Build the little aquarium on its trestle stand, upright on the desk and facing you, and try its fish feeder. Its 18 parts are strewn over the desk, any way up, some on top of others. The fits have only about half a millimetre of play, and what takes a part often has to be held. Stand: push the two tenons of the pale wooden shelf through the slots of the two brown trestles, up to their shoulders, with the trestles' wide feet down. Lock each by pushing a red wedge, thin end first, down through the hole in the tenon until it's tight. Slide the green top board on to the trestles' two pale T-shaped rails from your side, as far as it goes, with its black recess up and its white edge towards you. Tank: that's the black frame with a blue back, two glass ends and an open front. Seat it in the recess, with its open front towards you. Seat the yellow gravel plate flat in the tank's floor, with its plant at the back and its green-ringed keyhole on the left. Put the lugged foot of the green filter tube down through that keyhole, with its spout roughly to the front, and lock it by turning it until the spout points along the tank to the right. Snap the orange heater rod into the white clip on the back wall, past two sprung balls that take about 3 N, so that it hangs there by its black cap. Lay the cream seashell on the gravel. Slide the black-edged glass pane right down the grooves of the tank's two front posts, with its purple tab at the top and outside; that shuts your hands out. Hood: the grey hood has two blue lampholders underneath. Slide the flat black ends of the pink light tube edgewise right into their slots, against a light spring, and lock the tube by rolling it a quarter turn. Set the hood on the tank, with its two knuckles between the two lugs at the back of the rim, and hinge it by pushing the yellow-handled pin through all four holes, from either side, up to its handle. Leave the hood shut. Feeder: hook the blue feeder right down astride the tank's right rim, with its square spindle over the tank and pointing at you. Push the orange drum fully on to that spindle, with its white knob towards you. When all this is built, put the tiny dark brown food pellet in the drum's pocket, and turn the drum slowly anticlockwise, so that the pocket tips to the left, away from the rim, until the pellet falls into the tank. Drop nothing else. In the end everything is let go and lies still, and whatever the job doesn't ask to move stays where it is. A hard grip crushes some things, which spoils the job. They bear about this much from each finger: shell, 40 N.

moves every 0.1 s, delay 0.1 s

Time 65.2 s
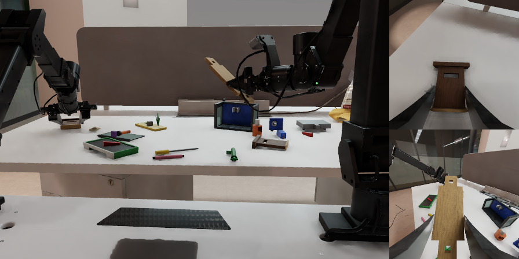C513 R525519461421512560561505579055 L394561537478569569595500531055

L501506499499501500460
L501505500499501500460
L501505500
L501505499
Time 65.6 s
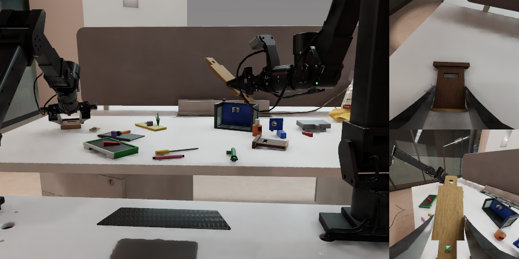C513 R525519461421512560561505579055 L394561538478568570595500530055

L501504498
L501504498
L501504498
L501504498
L500503498
L500503498
L501503498
L501503498
L500503498
L500503498
L500503498
L500503498
R494507506498497495490 L500493499
R488515513496495490490 L501482500500500500490
R479528521493491482490 L502473499
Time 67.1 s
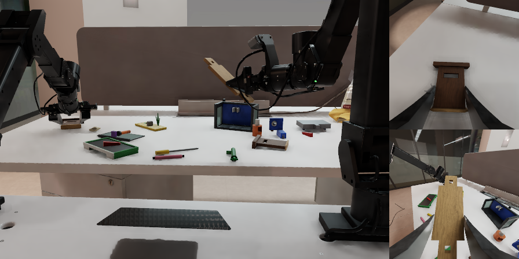C513 R523520464420516558559502581055 L395561537478569569595500530055

R474538525491488476490 L502463499501500499490
R470545528490482472490 L511444496503499494490
R469550529489477470490 L520426494505499489490
R472550524489475474490 L538425485503495476490
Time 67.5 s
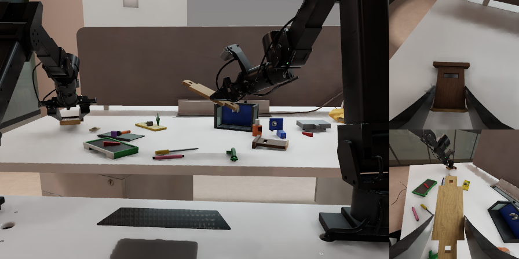C513 R511532478420547538540494591055 L398551532483575564595496530055

R476547517489475477490 L551437475499491466490
R482539510491478483490 L559460466490486458490
R486533506492481488490 L561471464485482454490
R492525500493487493490 L559478464480478454490
